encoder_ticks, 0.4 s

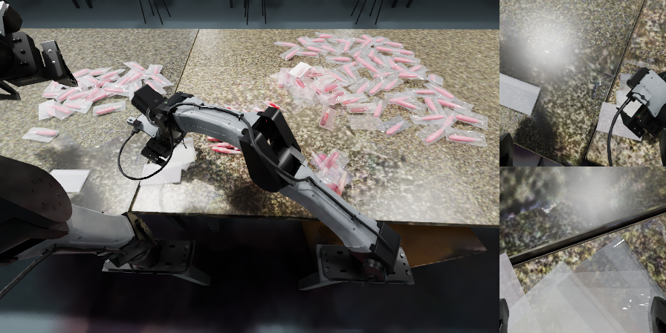R joints 60 156 145 -47 -6 -9, 307 301 32, 17 51 -84, 95 -33 0, 94. L joints 36 76 99 -84 7 11, 233 406 314, 46 19 -87, 39 -92 1, 98. Camera -90 0 548, 55 3 -83, 4 -100 -2
2727,3823,3698,1510,1981,1940,94,2456,2913,3179,1087,2123,2172,98

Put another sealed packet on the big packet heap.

2724,3776,3663,1497,1979,1937,94,2456,2913,3179,1087,2123,2172,98
